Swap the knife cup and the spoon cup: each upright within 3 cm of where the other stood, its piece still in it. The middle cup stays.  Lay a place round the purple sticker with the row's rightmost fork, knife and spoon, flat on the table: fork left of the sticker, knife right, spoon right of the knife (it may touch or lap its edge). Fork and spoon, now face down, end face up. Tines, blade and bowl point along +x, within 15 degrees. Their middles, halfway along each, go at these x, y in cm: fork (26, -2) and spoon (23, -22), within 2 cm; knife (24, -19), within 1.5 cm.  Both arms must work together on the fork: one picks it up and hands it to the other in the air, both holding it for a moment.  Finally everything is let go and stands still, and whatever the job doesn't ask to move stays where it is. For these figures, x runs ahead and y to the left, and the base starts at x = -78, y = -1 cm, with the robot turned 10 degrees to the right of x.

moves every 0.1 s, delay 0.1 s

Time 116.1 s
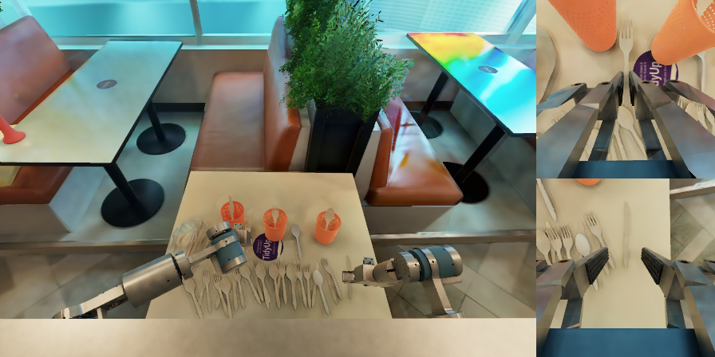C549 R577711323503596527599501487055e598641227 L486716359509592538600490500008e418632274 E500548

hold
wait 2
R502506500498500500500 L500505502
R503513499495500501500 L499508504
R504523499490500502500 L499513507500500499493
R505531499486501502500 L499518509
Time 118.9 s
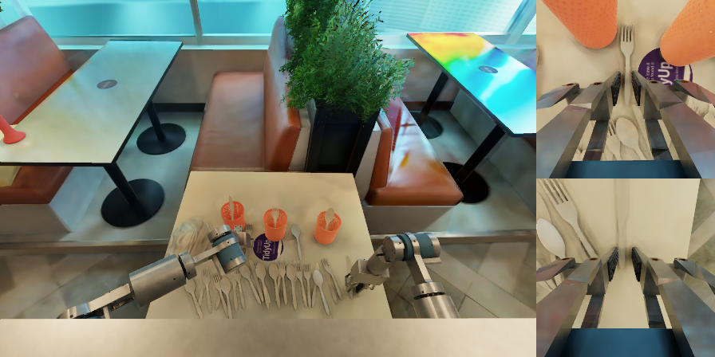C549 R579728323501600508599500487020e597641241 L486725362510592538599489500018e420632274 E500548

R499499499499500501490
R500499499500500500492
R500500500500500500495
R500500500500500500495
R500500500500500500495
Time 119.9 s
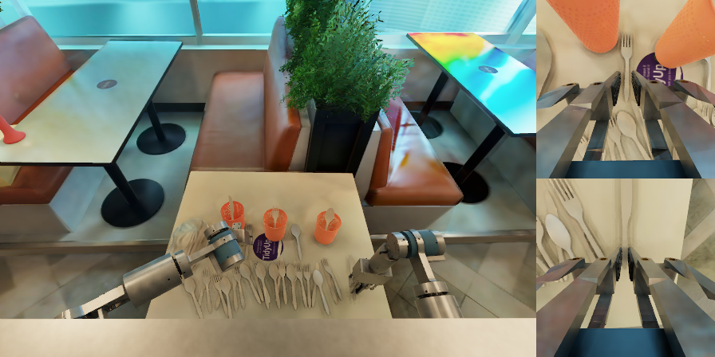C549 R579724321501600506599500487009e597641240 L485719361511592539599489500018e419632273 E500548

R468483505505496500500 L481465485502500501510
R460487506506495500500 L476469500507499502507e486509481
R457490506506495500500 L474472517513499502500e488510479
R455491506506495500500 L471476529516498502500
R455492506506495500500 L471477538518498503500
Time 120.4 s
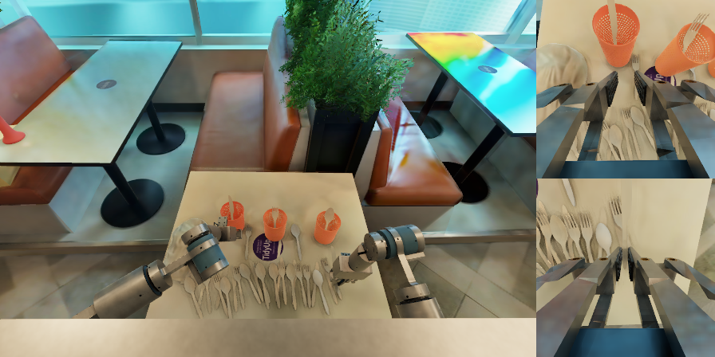C549 R560714324500599516600501495009e588641240 L474700362508586551600491500027e410636265 E500548

R456492507505495500500 L472478540519499503500
R457492508505495500500 L474480540518499503500e490505485
R464494514505496500500 L480493532513499503500e499505487
R471498519503497500500 L487505524509499501500
R479501526e496496529 L494510515505500501500
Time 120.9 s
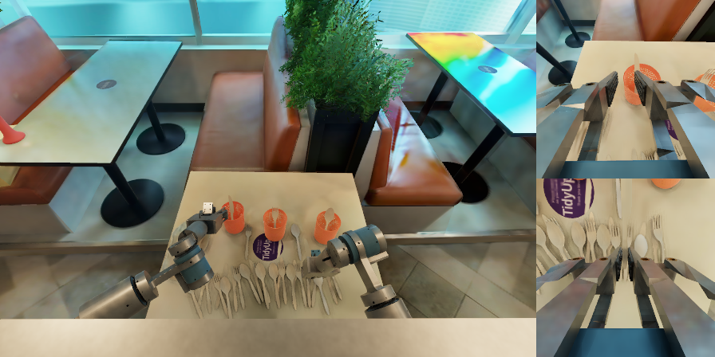C549 R540711328499597524600501502009e579639240 L462691380503568573600495500027e404638260 E500548

R485503531e499495535 L498511507
R488504534 L500506502
R488504533
R488503531
R489503530e498489531
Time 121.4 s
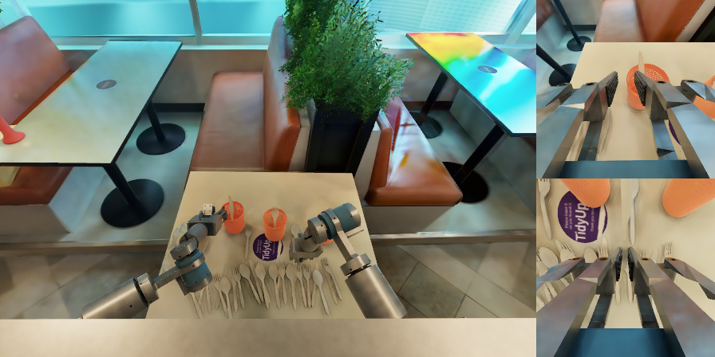C549 R532713344499597525600500504009e575635257 L461696383503566575600496500027e403638259 E500548

R492502522e502492525
R495501515
R497501507
R499500502
hold
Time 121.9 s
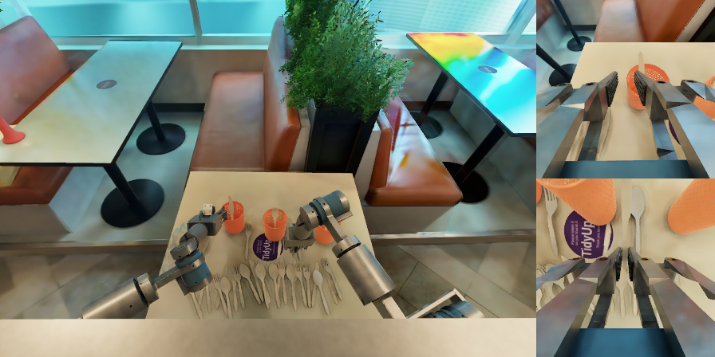C549 R529714352499597525600500504009e574631266 L461696383503566576600496500027e403638259 E500548

hold
R500502501 L501503503
R499505502 L502505506
R498510502 L502509509
R497514503 L502513511
R497515503e504499507 L502514509500500499495
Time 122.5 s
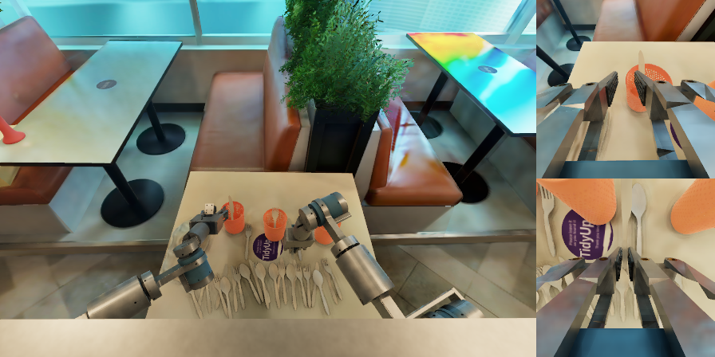C549 R528717353499597525600501503009e574631267 L461698385503566575600496500027e405638261 E500548

R497515503e505499507 L501515506500500499495
R498513503 L500512504500500500493
R499511501 L500507503
R499507500 L501503502
R500504500
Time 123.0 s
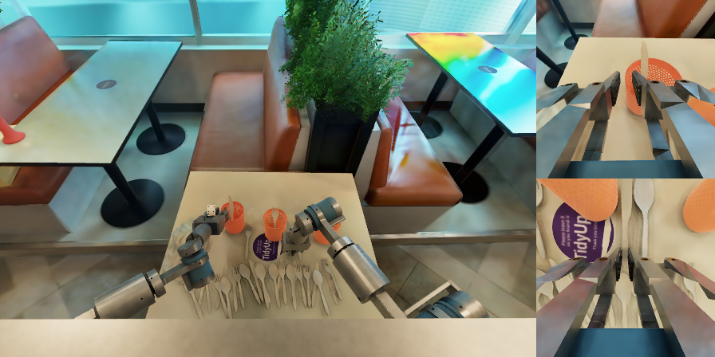C549 R527724354499597525600501504009e575630269 L462704389503566575600496500020e407637263 E500548

R500502501e505501503
Re505501503
hold
hold
hold
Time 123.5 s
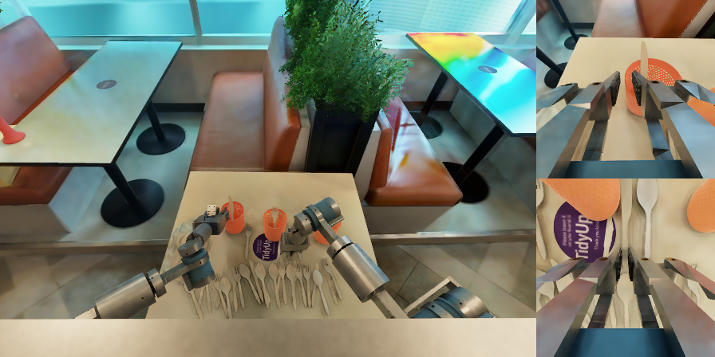C549 R526724354498597525600501504009e575630270 L462705389503566575600496500020e407637263 E500548

R500500500501500500514 L499500500500500500495
R500500500501500500510 L500500500500500500495
R500501499500500500507 L500501500500500500495
L500500500500500500495
L500500500500500500495
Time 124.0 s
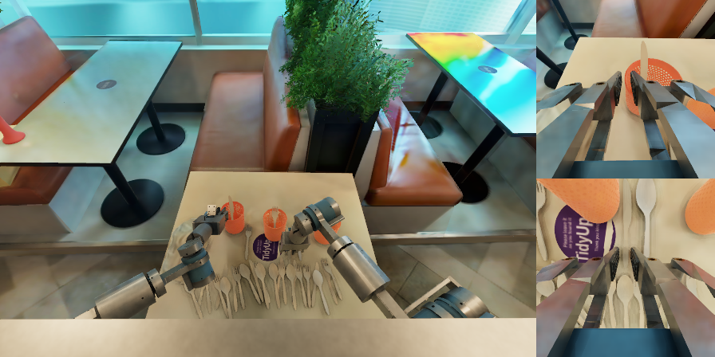C549 R526724355498596526600501504019e575630270 L462705389503565576600495500013e407637263 E500548

L500500500500500500495
L500500500500500500495
L500500500500500500495
L500501499500500500495
L500501500500500500495
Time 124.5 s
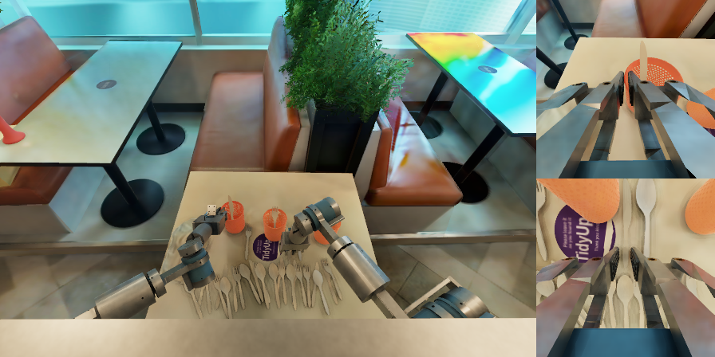C549 R526724355498596526600501504019e575630270 L462705389503565576600496500006e407637263 E500548

R500493499 L500500500500500500508
R501486498
R504474494
R508465489
R517463488503499500509
R525465489505498500509e530514485
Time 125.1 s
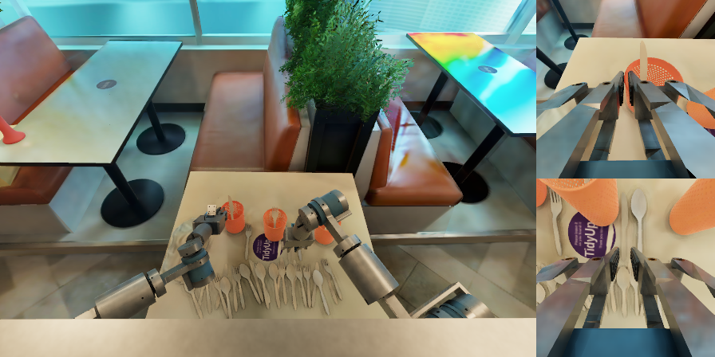C549 R528711352498596527600501504020e580632267 L462704389503565576600496500006e407637263 E500548

R528472501512495501506e541516478
R528476515519492502500
R527481521523491502500
R527482526525491502500
R526483526525490502500
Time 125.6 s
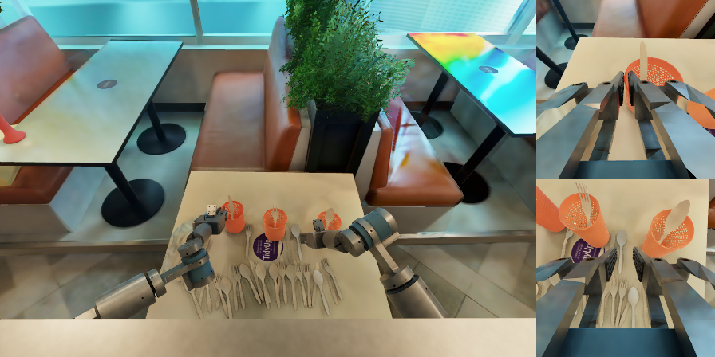C549 R542696358490583555599501516026e601640253 L462704389503565576600496500006e407637263 E500548

R526483527524490502500
R520495523519492501500
R514506519513494501500
R506511512507497500500
R502512507
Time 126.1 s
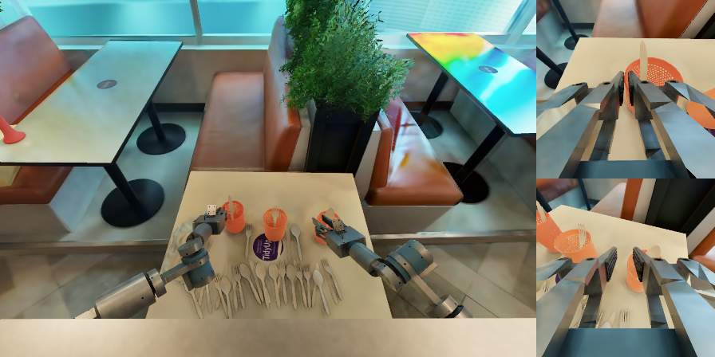C549 R551692371478559578595496530027e623639242 L462704389503565576600496500006e407637263 E500548

R498507503
R499501501
hold
hold
R500504501 L500497500
R500507501 L500494500
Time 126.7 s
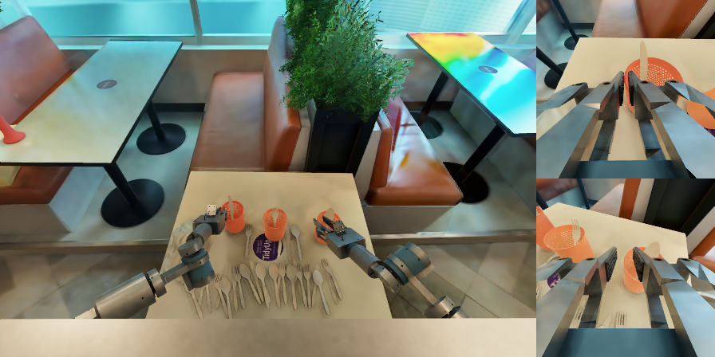C549 R552695372478558578595495530027e622639242 L462704389503565576600495500006e407637263 E500548

R500512503500500501500 L500488500
R499516505 L500483500
R499517505500501500495 L500481500
R498515505500500500495 L500481500
R498510504500500500495 L500486500
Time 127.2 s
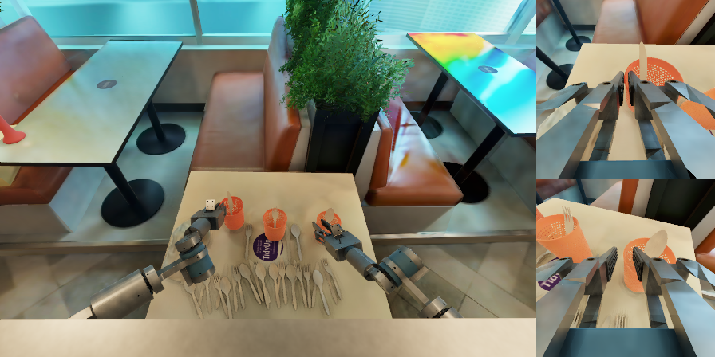C549 R552702373478559578595496530026e621639242 L462697389503565576600495500006e406637263 E500548

R499506503 L500491500
R498503501 L499497500
hold
hold
hold
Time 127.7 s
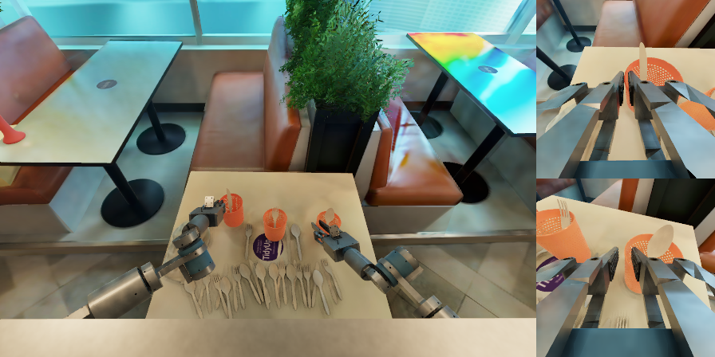C549 R551705374478559578595496530021e619640243 L461693389503565576600495500006e405636264 E500548

hold
R500500500500500500495
R500500500500500500495
R500500500500500500495
R500500500500500500495
R500500500500500500495
R500501500500500500495
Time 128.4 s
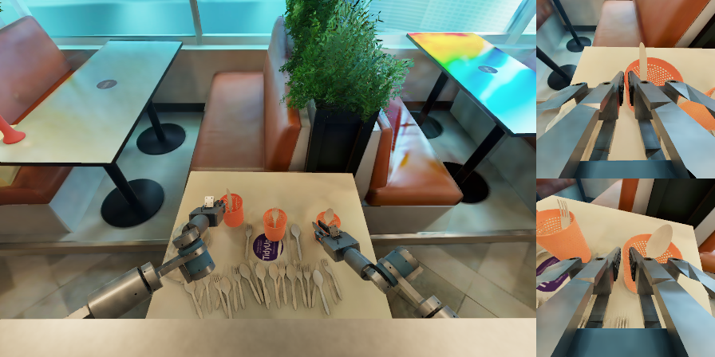C549 R551705374478559578595496530013e619640243 L461693389503565576600495500006e405636264 E500548

R500501500500500500495
R500500500500500500495
R500500500500500500495
R500500500500500500495
R500500500500500500495
